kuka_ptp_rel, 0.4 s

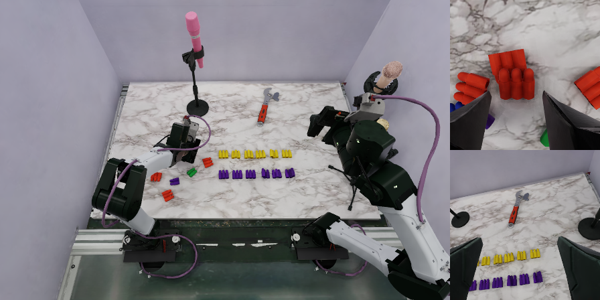R joints 33 45 73 -38 35 17, 242 -251 403, 99 -4 -15, -7 -98 -18, 87. L joints -20 91 45 -6 -4 3, 345 201 38, 61 -13 -78, -33 -94 -10, 57. Camera -174 46 947, 51 -1 -86, -1 -100 0

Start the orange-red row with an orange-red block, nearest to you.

R: GRIP(87.0)
L: PTP_REL {A1 0.14, A2 0.62, A3 -0.25, A4 0.86, A5 0.09, A6 0.12}
L: GRIP(57.0)
